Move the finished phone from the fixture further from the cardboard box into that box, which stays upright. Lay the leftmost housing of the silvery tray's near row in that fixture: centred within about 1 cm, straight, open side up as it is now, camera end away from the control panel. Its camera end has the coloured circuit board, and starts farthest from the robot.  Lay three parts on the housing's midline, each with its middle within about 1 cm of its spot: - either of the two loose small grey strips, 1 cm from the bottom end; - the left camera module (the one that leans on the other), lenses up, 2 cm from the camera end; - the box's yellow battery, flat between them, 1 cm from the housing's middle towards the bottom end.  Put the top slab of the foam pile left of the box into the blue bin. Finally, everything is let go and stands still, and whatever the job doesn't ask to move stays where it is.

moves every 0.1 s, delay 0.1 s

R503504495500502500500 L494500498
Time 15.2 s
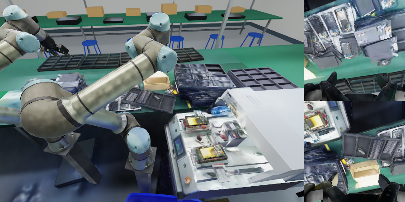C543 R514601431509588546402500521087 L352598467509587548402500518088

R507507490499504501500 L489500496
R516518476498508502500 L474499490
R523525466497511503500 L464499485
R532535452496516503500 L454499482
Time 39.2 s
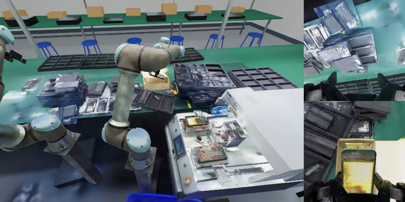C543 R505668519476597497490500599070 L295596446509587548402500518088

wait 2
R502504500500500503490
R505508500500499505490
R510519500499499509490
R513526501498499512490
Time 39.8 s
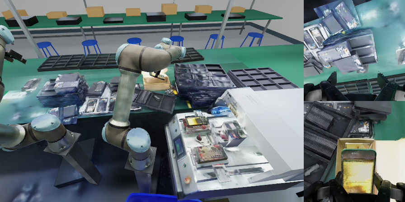C543 R506670519472596497489500599070 L295596446509587548402500518088

R510532501499500509490
R504532500500500504490
R500532500
R500532500
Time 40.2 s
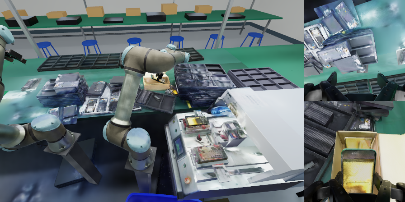C543 R509680519464593496489499599070 L295596446509587548402500518088

R500525500
R500518499
R500512499
R500511500
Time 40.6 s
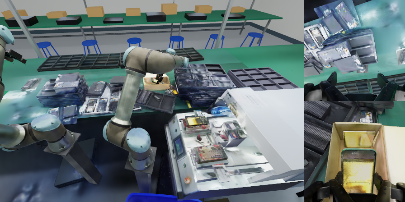C543 R509688519464593496489500599070 L295596446509587548402500518088

R500507500499500500514
R500504500499500500507
R500502499500500500507
hold
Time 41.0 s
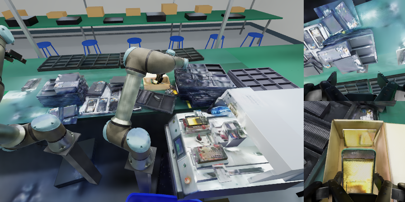C543 R509690519464593496489500599076 L295596446509587548402500518088

hold
hold
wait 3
R501492501
R501486501
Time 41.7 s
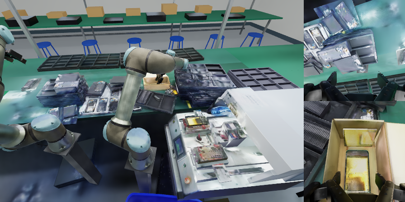C543 R509690519464593496489500599076 L295596446509587548402500518088

R500469500
R500457499
R493456495500497498500
R487464491501494496500
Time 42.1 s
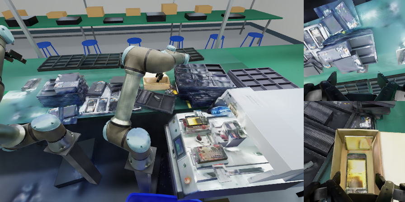C543 R509679519464593496489500599076 L295596446509587548402500518088

R470479478503487491500
R458486469505482488500
R444491460506477484500
R439490458507475483500
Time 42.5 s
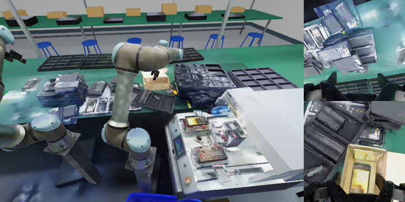C543 R498670511476597495472498596076 L295596446509587548402500518088

R435493456507474483500
R434495457507475484500
R433498458505476488500
R431499459504476493500
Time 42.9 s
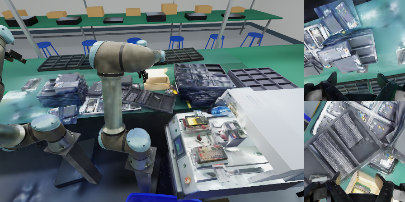C543 R474668496497600499443499582076 L295596446509587548402500518088

R431502461503476496500
R430504462503476497500
R430505463503477497500
R429506463503478497500
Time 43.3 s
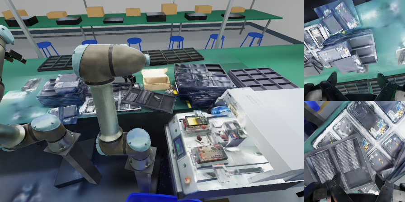C543 R448668482503600504421500561076 L295596446509587548402500518088

R430506463503478497500
R429506463503478497500
R430506463503477497500
R429506464503478497500
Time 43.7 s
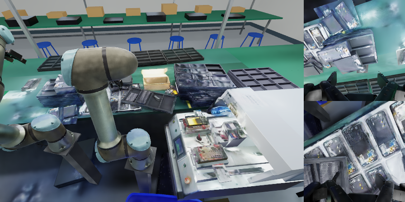C543 R422670469505599509407501536076 L295596446509587548402500518088

R430507464503477497500
R429508464502478497500
R431514469502480497500
R431518474502482497500
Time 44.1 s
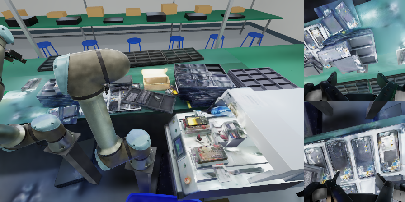C543 R396672456505599514400504509076 L295596446509587548402500518088

R439524482502486499492
R444526487502490500492
R462522493501495500490
R473515496501497500500
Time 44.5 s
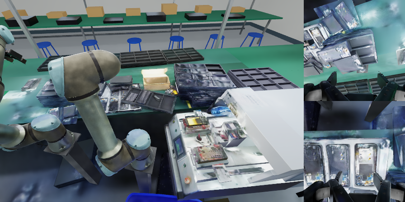C543 R374680450503598517400505492069 L295596446509587548402500518088

R490507499
R495504500
R500502500
hold
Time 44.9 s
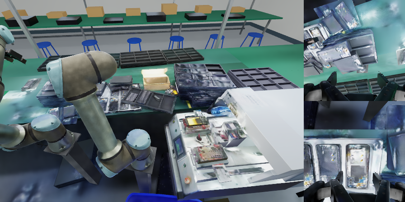C543 R370682449503598518401505490067 L295596446509587548402500518088

hold
R500502499
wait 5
R500507500497500499500
R500513500495500499500
R498526500490500499500
R498533499488501499500
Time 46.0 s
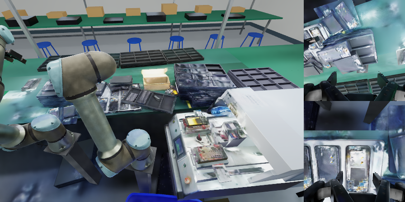C543 R370686449504599514401505490067 L295596446509587548402500518088

R498534500489501499500
R499527501492500499500
R499517501496500500500
R499511501
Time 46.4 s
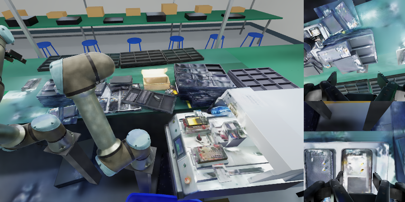C543 R369697449505600501401505490067 L295596446509587548402500518088

R499507500
R500508500
R500505500
R500502500
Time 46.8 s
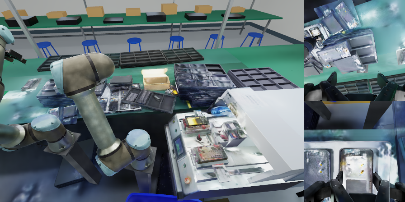C543 R369700449505600501401505490067 L295596446509587548402500518088

R500500500500500500479
R500500500500500500479
R500500500500500500479
R501500500500500500485
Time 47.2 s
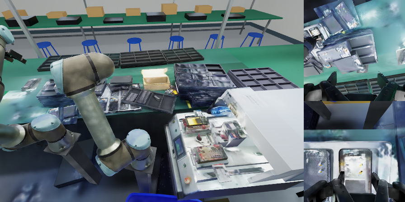C543 R369700449505600501401505490059 L295596446509587548402500518088

R501500500500500499488
R501500500500500499488
R502500500500500499488
hold
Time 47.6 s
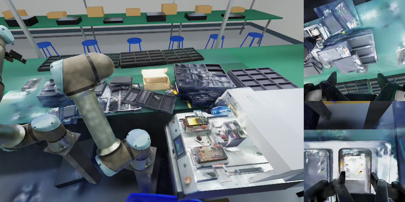C543 R369700449505600501401505490058 L295596446509587548402500518088

hold
R501494500
R501488500
R501477500
R501469501
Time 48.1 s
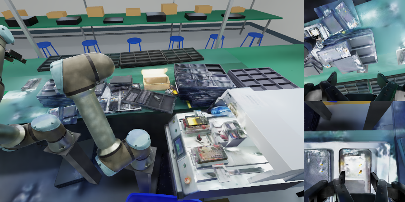C543 R369698449506600500401506490058 L295596446509587548402500518088

R502462501
R502460500
R514464496
R525469493
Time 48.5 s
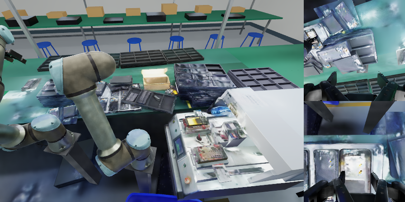C543 R370686448506600500401506490058 L295596446509587548402500518088

R546475487
R557476484
R569482485500505501490
R572486489500511501490
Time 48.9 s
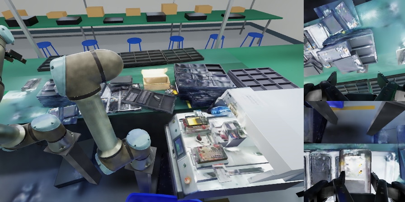C543 R386677443506600500401506491058 L295596446509587548402500518088

R575493493500515501490
R575494494501515501490
R575496495501515501490
R576496495501515501490
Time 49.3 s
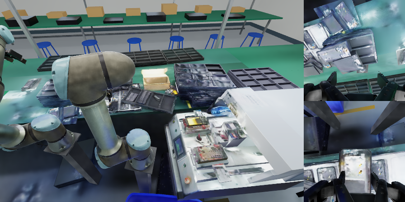C543 R414674440505600500400505508058 L295596446509587548402500518088

R576497495501515501490
R576497495501514502490
R575496495501514502490
R575496495500515501490
